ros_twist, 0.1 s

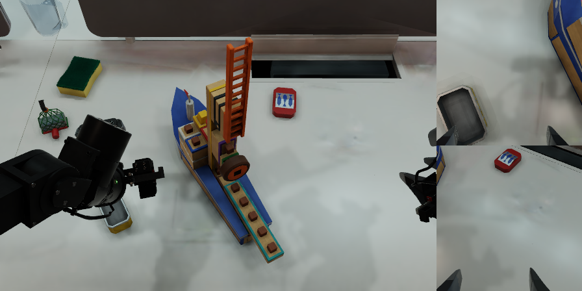R 326 -307 193, 66 40 -63, 53 -85 3, 51. L 332 160 116, 51 -8 -86, 13 -98 17, 65. Camera -3 -8 719, 57 2 -82, 3 -100 0

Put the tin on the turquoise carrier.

right_twist: {linear: {x: 0.003, y: 0.002, z: 0.001}, angular: {x: 0.00, y: 0.00, z: 0.00}}
right_gripper: {position: 0.052}
left_twist: {linear: {x: -0.028, y: 0.035, z: -0.012}, angular: {x: 0.10, y: 0.37, z: 0.54}}
left_gripper: {position: 0.064}
